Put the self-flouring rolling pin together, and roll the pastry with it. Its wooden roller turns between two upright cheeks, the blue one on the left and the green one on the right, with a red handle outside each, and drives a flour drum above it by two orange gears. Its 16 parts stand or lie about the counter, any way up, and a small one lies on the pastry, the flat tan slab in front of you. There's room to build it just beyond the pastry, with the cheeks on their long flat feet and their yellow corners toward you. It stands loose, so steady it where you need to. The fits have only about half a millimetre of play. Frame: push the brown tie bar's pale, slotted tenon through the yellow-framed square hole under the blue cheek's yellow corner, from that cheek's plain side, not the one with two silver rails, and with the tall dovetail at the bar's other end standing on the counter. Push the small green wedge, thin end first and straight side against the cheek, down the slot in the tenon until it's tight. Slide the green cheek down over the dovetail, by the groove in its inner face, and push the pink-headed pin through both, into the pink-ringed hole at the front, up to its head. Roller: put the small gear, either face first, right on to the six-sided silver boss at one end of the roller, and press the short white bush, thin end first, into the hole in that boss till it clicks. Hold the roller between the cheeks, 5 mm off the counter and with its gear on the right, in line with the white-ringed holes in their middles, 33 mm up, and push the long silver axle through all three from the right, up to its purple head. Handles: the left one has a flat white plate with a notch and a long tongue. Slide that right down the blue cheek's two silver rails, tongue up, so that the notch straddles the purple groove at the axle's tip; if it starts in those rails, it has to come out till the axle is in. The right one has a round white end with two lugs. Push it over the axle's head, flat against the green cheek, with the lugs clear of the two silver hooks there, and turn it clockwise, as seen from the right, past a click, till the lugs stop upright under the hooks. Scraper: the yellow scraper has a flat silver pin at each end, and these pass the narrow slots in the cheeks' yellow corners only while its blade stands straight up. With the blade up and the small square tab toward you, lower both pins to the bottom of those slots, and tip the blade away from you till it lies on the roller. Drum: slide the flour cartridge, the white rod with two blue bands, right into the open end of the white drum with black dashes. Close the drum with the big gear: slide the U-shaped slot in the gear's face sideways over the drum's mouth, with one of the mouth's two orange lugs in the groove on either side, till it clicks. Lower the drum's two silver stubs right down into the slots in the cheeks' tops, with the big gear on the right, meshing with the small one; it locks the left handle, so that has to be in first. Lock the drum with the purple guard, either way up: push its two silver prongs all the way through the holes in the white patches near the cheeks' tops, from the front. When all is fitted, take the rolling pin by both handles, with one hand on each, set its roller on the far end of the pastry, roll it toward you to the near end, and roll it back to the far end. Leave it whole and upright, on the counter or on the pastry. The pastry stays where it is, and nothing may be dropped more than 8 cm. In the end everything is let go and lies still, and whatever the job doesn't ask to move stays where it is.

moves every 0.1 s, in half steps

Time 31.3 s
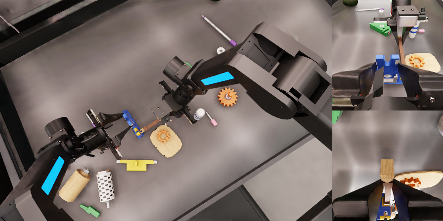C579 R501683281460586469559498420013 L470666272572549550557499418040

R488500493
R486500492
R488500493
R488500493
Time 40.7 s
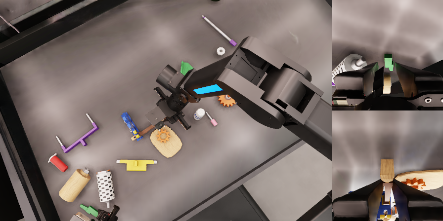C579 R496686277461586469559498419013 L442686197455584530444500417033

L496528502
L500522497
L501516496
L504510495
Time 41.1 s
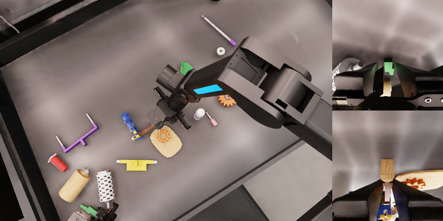C579 R496686277461586469559498419013 L440689197456584530444500417033

L506506495
L506506495
L506506495
L504506495
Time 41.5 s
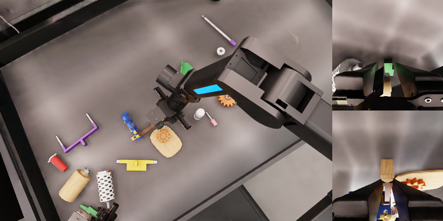C579 R496686277461586469559498419013 L441689197456585530444500417033

L504504495
hold
hold
hold
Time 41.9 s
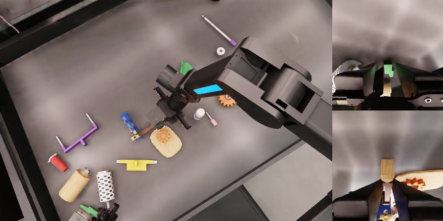C579 R496686277461586469559498419013 L441689197456585529444500417033

L500500500502500501467
L500500500502500501467
L499498502502500501483
L498498503500500500486
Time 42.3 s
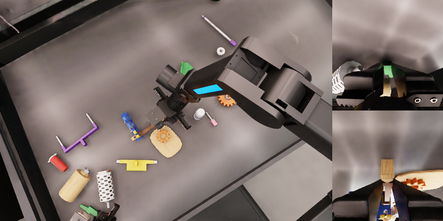C579 R496686277461586469559498419013 L441690197456585529444500417015

L499498502500500500486
L499498502500500500486
hold
hold
hold
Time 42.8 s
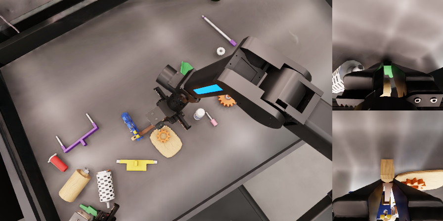C579 R496686277461586469559498419013 L441689197456585529444500417015

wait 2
L500492500
L500482500
L499462502
L499446502
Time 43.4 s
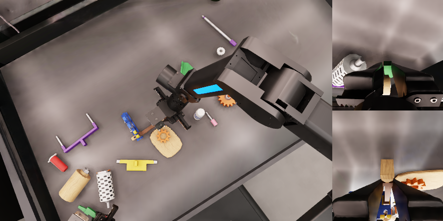C579 R496686277461586469559498419013 L441684197457585529444500417015

L497442508496508505490
L499444512493518510490
L501462523483538517490
L496476532475554527490
